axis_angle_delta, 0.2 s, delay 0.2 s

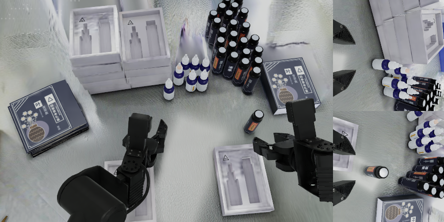R 396 -252 123, 55 8 -83, 14 -99 0, 49. L 486 48 80, 79 -22 -57, -26 -97 1, 49. Camera 159 33 842, 43 -3 -90, -8 -100 0

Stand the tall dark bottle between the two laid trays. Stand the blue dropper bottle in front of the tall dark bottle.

right position: 3.0 -0.2 1.2; rotation: -0.16 0.85 0.50 3.5; gripper: 5.0
left position: 6.1 -4.0 -0.3; rotation: -0.07 -0.07 -1.00 4.7; gripper: 5.0
